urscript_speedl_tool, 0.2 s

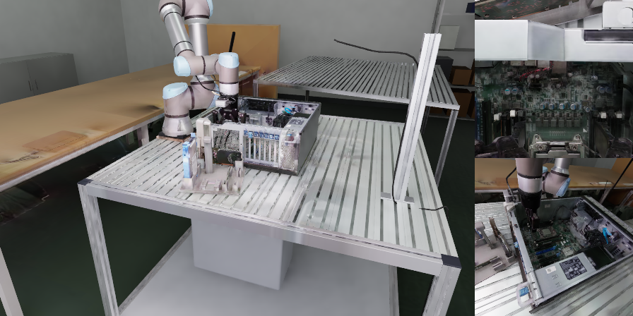R -34 474 1334, 0 100 0, -93 0 37, 67. Camera 570, 0 40 92, 100 0 0

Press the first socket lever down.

speedl(in_tool([-0.052, 0.000, 0.025, 0.00, 0.00, 0.00]), a=5)
rq_move(66)
